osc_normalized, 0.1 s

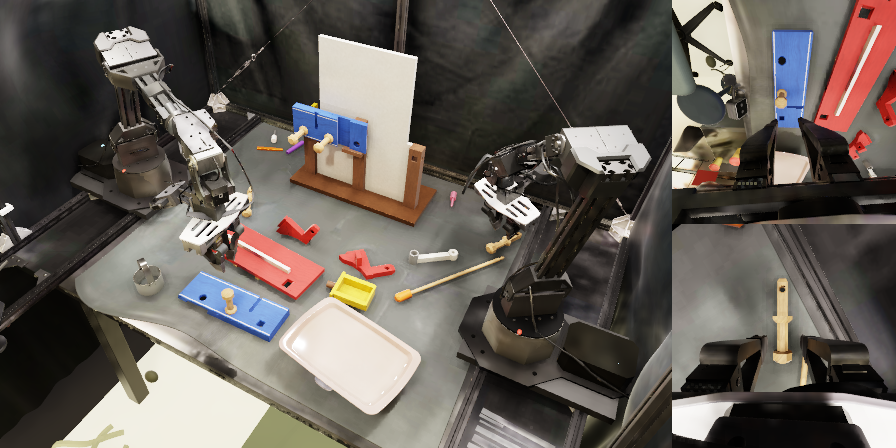R 240 -367 56, 24 -14 -96, -50 -87 0, 31. L -198 44 146, -5 0 -100, 99 10 -5, 26. Camera -682 -461 855, 64 36 -68, 49 -87 0

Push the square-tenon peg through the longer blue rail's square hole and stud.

[0.000, 0.000, 0.000, 0.000, 0.000, 0.000, -0.07, -0.004, 0.002, -0.048, 0.007, -0.007, -0.006, 0.12]
